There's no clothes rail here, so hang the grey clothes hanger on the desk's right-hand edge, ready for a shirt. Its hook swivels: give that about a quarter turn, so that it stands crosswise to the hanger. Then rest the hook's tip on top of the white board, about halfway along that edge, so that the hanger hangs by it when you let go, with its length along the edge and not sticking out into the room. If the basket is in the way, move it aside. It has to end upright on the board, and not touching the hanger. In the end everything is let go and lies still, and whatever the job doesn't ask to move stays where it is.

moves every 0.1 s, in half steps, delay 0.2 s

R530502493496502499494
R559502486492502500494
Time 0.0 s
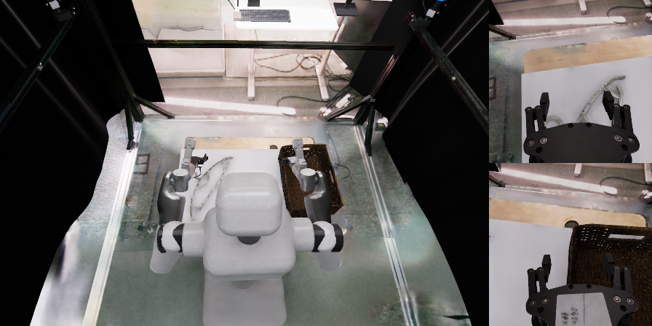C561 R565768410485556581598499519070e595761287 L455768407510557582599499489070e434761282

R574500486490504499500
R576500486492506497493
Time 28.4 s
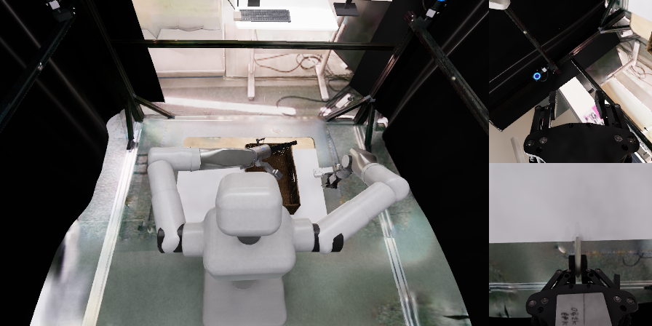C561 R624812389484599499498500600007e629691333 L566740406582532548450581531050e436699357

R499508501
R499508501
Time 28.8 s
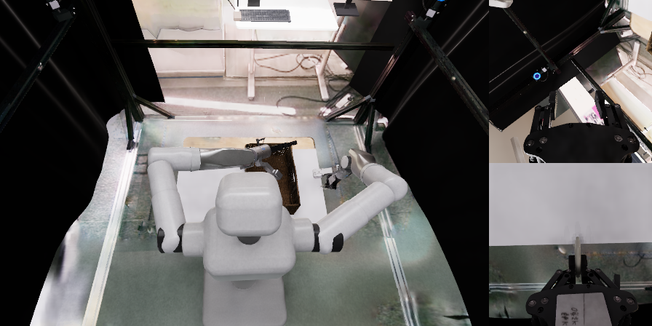C561 R623814388484599499498501600007e629692334 L566740406582532548450581531050e436699357

R501508501
R503508500
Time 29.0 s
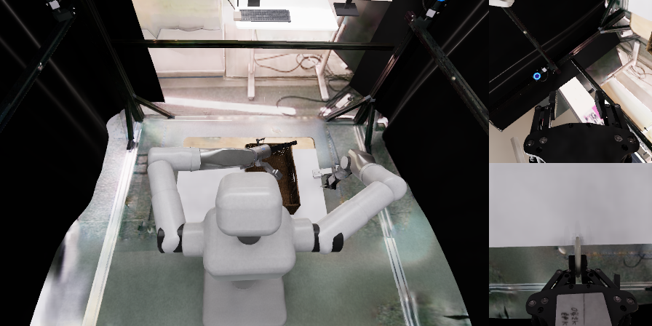C561 R623815389484599499498501600007e628693334 L566740406582532548450581531050e436699357

R501506501
R501508501
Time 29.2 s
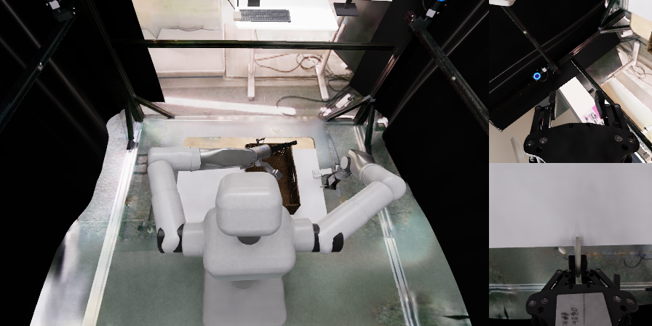C561 R623816388484599499498501600007e628693334 L566740406582532548450581531050e436699357

R501508501
R500500500
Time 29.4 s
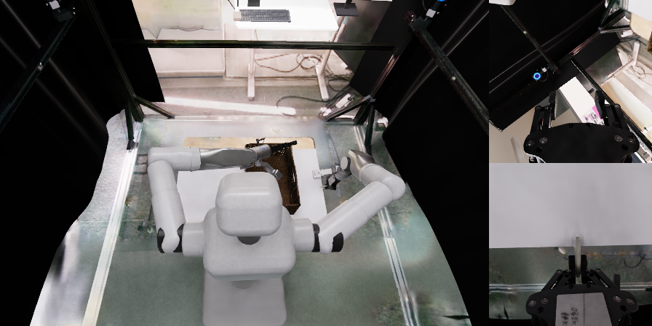C561 R624816389484599499498501600007e628694334 L566740406582532548450581531050e436699357

R500500500
hold
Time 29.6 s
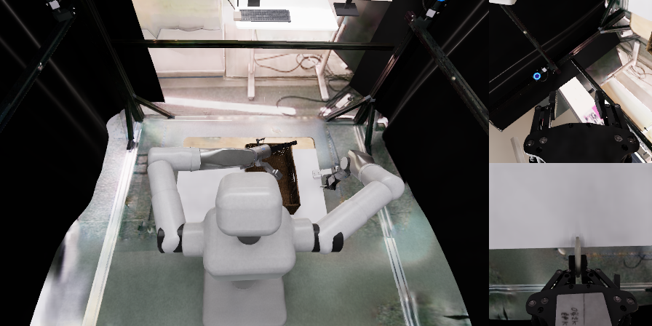C561 R623817389484599499498500600007e628694335 L566740406582532548450581531050e436699357

hold
hold
